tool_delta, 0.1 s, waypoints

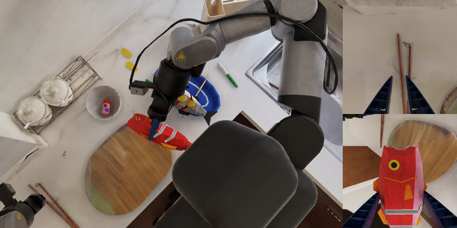R -47 834 126, -30 71 -63, 29 70 65, 77. L -468 1002 -111, -16 97 15, 69 0 73, 24. Camera 1240, 0 98 21, 100 0 0

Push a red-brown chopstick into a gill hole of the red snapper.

R500500500500500500460 L498501498500499499501
